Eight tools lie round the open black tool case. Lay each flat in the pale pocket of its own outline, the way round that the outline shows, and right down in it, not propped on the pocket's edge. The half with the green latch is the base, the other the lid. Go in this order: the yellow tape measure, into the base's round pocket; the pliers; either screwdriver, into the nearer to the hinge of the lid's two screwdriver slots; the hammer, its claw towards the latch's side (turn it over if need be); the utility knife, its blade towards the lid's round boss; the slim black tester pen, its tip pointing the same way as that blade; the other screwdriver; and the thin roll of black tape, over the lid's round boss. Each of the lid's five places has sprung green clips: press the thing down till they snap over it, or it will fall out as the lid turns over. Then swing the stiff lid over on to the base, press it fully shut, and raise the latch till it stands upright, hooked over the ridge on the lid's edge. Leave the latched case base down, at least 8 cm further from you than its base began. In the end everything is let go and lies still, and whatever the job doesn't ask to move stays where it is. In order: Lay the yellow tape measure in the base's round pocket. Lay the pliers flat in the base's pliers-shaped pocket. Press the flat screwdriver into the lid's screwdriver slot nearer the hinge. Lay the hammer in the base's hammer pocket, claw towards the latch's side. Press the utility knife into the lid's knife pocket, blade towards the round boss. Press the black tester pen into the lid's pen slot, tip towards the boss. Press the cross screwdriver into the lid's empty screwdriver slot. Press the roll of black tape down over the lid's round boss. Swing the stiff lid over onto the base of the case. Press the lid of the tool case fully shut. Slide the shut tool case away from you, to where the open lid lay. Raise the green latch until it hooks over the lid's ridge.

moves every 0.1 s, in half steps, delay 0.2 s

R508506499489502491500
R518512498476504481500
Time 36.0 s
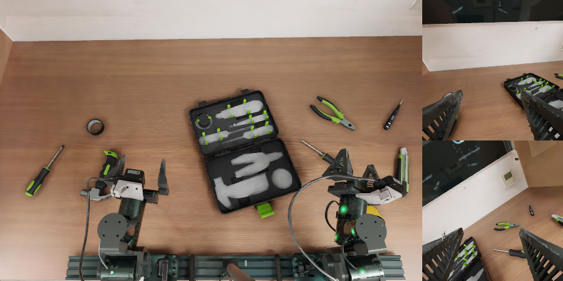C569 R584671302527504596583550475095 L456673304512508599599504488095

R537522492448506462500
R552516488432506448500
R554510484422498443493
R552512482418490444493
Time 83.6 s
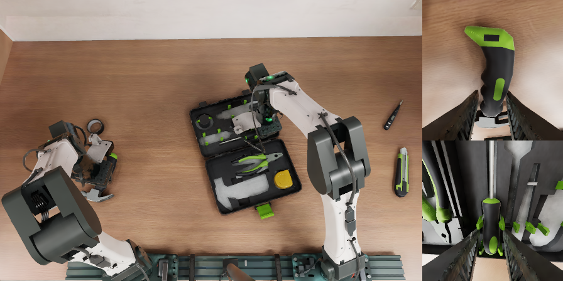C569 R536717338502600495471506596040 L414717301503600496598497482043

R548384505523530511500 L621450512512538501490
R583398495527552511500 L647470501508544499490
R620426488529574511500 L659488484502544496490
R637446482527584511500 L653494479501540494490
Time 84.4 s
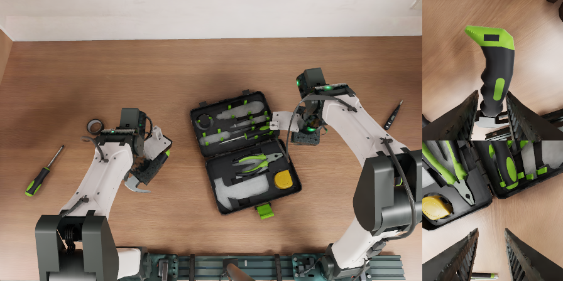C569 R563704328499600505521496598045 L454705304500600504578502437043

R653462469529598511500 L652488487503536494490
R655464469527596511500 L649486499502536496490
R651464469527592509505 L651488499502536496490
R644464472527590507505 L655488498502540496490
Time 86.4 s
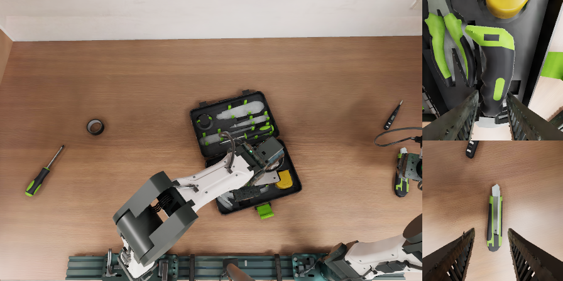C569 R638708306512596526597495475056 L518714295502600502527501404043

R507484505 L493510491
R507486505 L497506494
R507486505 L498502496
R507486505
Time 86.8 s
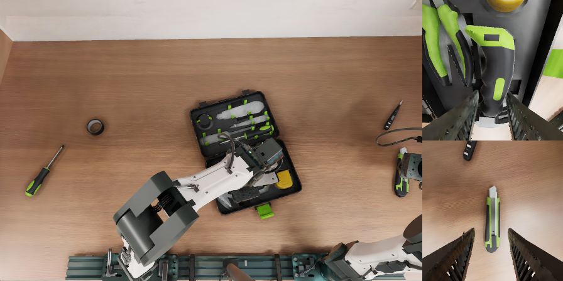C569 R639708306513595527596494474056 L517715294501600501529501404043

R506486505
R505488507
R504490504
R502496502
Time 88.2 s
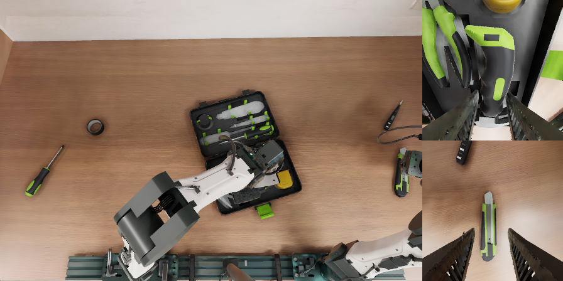C569 R642710309513595528596494474056 L517715294502600501528501404043

R492534497493500507500 L500510498
R492526497495500506500 L496518496498502504490
R492526497495500506500 L494524495495502506490
R491526495495500506500 L496522496495502506490
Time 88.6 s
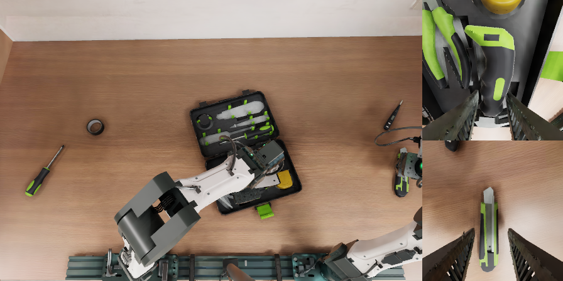C569 R642717309510597524597497474056 L518716294502600502528501404043

R491526495493500505500 L498518498498502504490
R491522495495500506500 L500508500
R492514497 L500504500
R494508497 L500504500
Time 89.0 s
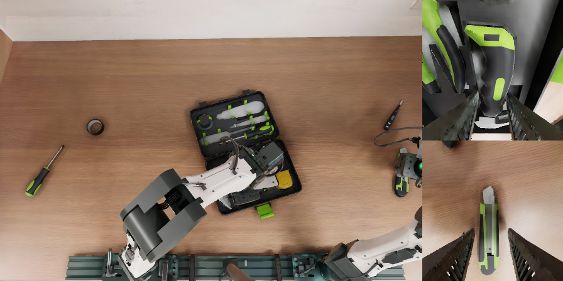C569 R642718309509597524597497474056 L517719293499600500528500404043

R494504499 L500504500
R494504499 L500504500
R496504500 L500504500
R496504498 L500504500
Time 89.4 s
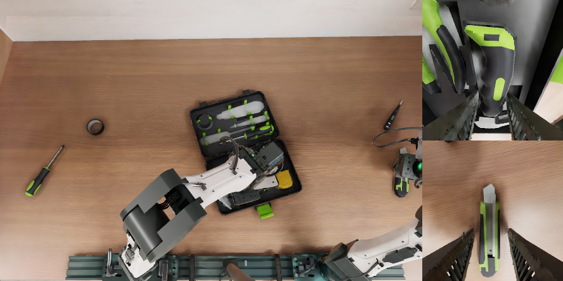C569 R641719308508597523597498474056 L517719293499600500528500404043

R498504498 L500504500
R498502498 L500504498
R498502498 L500504500
L500504500
L500504500
L500504498
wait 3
R498502498500500500460 L500502500
R498502498500500500460
R500500498500500500465 L500500500500500500514
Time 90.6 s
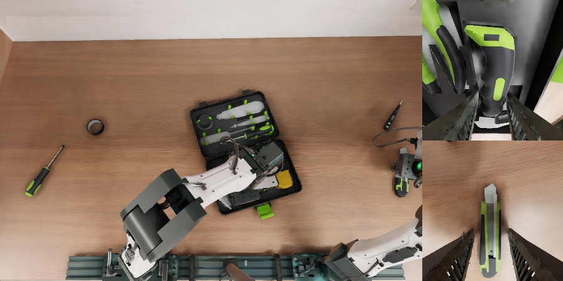C569 R641719308508597523597498475056 L517719293499600500528500404043

R500500498498500500466 L500500500500500500512
R500500498498500500466 L500500500500500500510
R500500498498500500466 L498492500
L498492500
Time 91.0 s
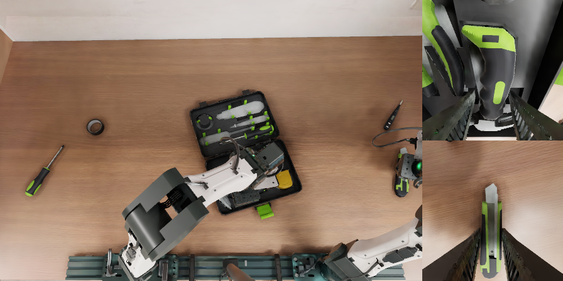C569 R641720308507597523597499475035 L517720293499600500527500404055

L498492500
L498494500
L498494500
L498494500
L498494500
L498494500
L498494500
L500494500
L500494500
L500494502
L500494502
L500494500
L500496502
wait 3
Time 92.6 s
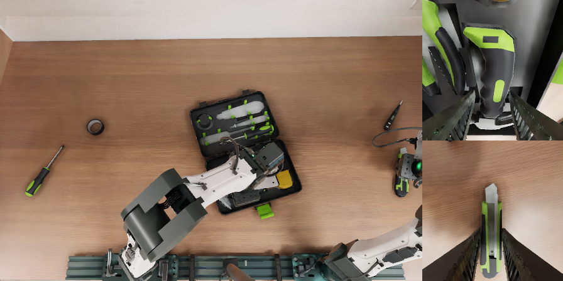C569 R641720308507597523597499475035 L517719293500600500527500404054

R502484502 L500490500502500498500
R502472502 L500480500
R497446508502496498490 L502454502505498494500
R494422515506494497490 L502436502507498491500
R463416538511474491490 L497420506507498491500
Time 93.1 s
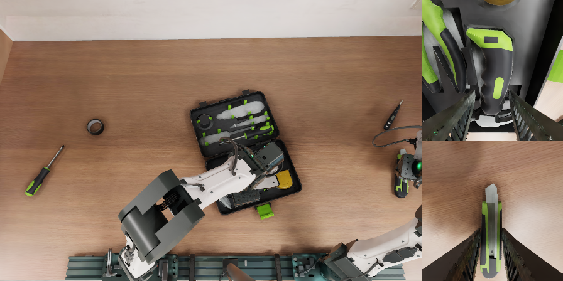C569 R640719307505598520597500475035 L517718293501600501527500404054

R435414561517454488490 L489416507507496493500
R401432573517436490490 L450434512505490494500
R379452573515428494490 L417450521507484495500
R363468571513422495490 L377472518504480498500
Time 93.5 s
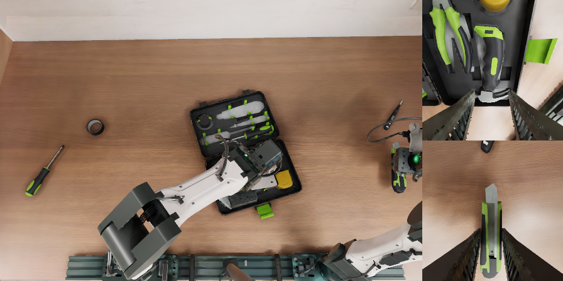C569 R631711312503598519599499489035 L514706291503600503528502404054

R352474565512416499490 L358492508502482502500
R352474561512418499490 L350500507500484504500
R358472560512420501490 L344500506500484504500
R358470566514418502490 L342498506500486504500
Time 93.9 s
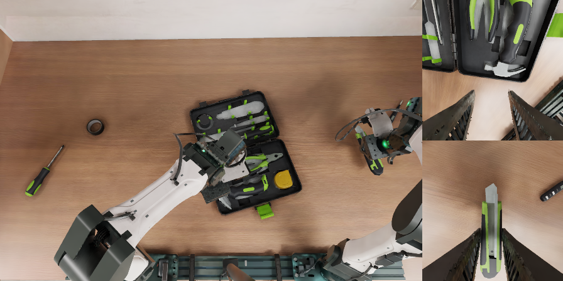C569 R609709323496598521595498531035 L494700294505600507542504409054

R356468578514416502490 L343498504500488504500
R352476582514414502490 L344500504500490504500
R348482577510414503490 L345500502498492504500
R355482572510416503490 L347500502496494504500
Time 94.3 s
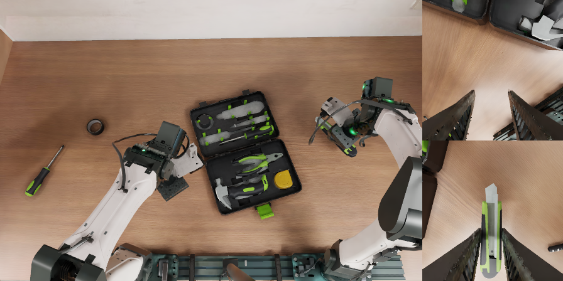C569 R585706334488597520573495569035 L466699296502600509558506419054

R359480570509418505490 L347500502496496502500
R359480572511418505490 L348500505496496500500
R352480576511416505490 L348496511498496500500
R353480574509416505490 L347492519500496500500
